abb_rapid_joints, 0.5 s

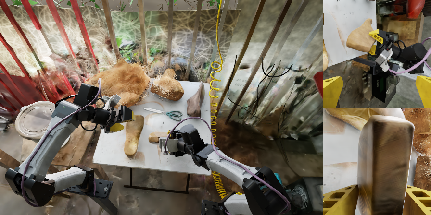R joints 47 76 38 0 -8 -61, 240 -22 117, 42 66 -62, 76 11 64, 50. L joints -13 60 69 -65 45 -36, 197 146 286, 23 -78 -58, 4 -59 81, 92. Camera -206 -70 1028, 56 11 -82, 19 -98 0
T_ROB_R: MoveAbsJ [46.5,76.5,37.9,0.1,-8.5,-60.9], vmax, fine, tool0;
T_ROB_R: g_MoveTo 49.9;
T_ROB_L: MoveAbsJ [-12.6,60.0,69.0,-64.6,45.4,-36.4], vmax, fine, tool0;
T_ROB_L: g_MoveTo 91.5;

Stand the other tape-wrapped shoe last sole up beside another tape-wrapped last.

T_ROB_R: MoveAbsJ [44.7,72.6,33.7,17.2,-17.6,-69.4], vmax, fine, tool0;
T_ROB_R: g_MoveTo 7.7;
T_ROB_L: MoveAbsJ [-11.0,58.9,69.7,-61.7,49.8,-36.4], vmax, fine, tool0;
T_ROB_L: g_MoveTo 93.0;
